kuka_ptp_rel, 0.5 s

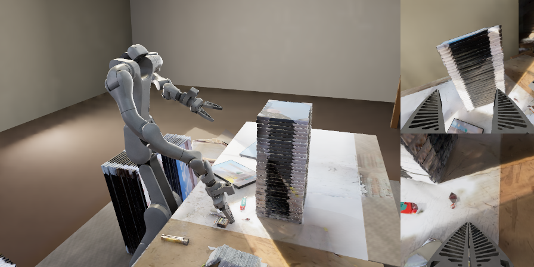R joints -56 -16 -55 -52 56 -32 -20, 573 -99 17, 47 10 -88, 21 -98 0, 0. L joints 168 44 -23 -167 -25 19 34, 364 254 485, 94 -1 -35, -12 -95 -29, 119. Camera 967 -1663 1095, -32 88 -34, 94 35 0

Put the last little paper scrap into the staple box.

R: PTP_REL {A1 0.08, A2 -1.16, A3 0.15, A4 -0.45, A5 0.05, A6 -0.23, A7 0.82}
